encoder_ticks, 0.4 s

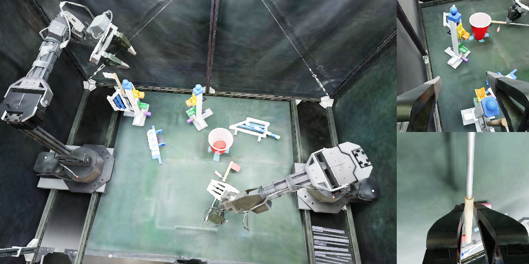R joints 19 18 21 -34 55 -26, -29 -79 31, 41 13 -90, 34 90 28, 10. L joints 89 0 0 123 -99 -83, 327 291 340, -17 -83 -53, -98 20 0, 60. Camera -229 14 984, 42 2 -91, 8 -100 1
2265,2251,2281,1659,2671,1750,10,3060,2048,2047,3443,917,1101,60

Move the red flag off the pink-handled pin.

2272,2224,2269,1666,2684,1740,0,3060,2048,2047,3443,917,1101,61
